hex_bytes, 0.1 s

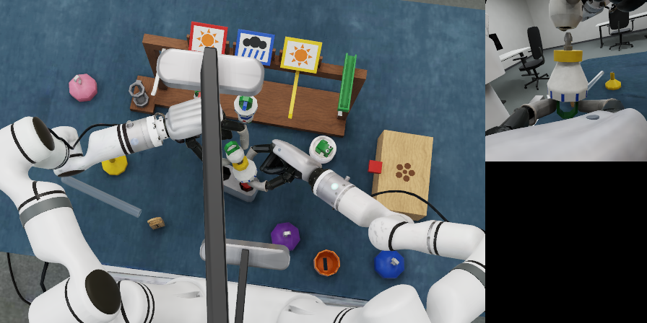R 12 1183 290, -94 15 -30, -26 24 94, 25, tips -1 95 124, -16 117 151, -14 79 81, -30 80 71, -46 83 61. L -15 1084 308, 70 35 -63, 71 -43 55, 34, tips 1 89 126, 20 121 148, 18 80 81, 34 81 71, 54 79 71. Camera 1354, 0 97 26, 100 0 0

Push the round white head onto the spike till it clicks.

800800800800800800FFF800800800800800800800800800800800800800800800800800800800800800FFF800800800800800800800800800800800800800800800
